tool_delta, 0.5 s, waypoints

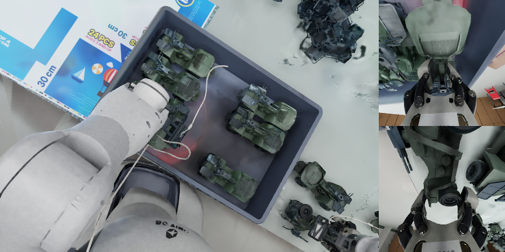R 578 902 -280, 0 100 0, 53 -1 85, 79. L -20 869 63, -3 100 -8, -55 -9 -83, 27. Camera 956, 14 99 6, 99 -14 0

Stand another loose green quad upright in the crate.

R500500500500500500460 L499500514500500500473
